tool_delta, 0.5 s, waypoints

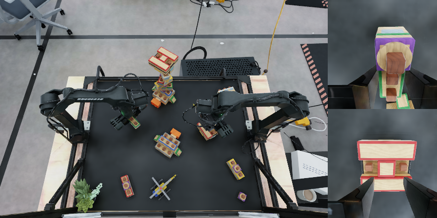R 235 896 329, 0 100 0, -50 0 87, 38. L -167 925 361, 4 100 -3, 72 -1 69, 31. Camera 1010, 0 91 41, 100 0 0

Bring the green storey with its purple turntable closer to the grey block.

R500500500500500500499 L497499502501501516469
